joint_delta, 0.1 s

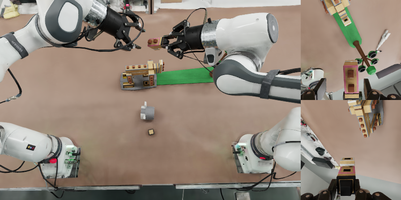R joints 56 -25 -3 -140 15 168 136, 351 -41 468, 40 68 -62, -91 23 -33, 30. L joints -19 -20 -23 -122 -44 128 -87, 366 54 472, 7 -69 -72, 91 -25 33, 60. Camera -94 18 1032, 35 1 -94, -1 -100 -1

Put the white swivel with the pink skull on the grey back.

R500500500500500500500470 L505515493510511512482499
